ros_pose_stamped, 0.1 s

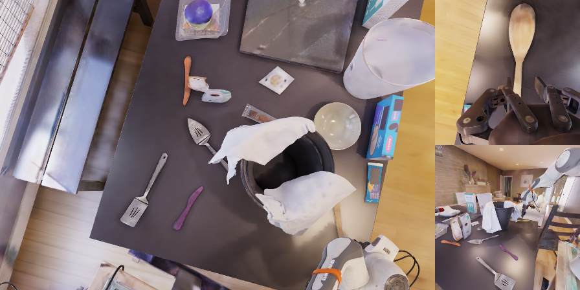R 561 -399 74, 14 10 -98, -56 83 0, 46. Camera 519 72 1431, 10 5 -99, 47 -88 0
pose: {position: {x: 0.5606, y: -0.3989, z: 0.0740}, orientation: {x: -0.289, y: 0.953, z: 0.027, w: 0.083}}
gripper: {position: 0.0461}

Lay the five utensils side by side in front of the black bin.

pose: {position: {x: 0.5635, y: -0.3951, z: 0.0562}, orientation: {x: -0.289, y: 0.953, z: 0.027, w: 0.083}}
gripper: {position: 0.0463}
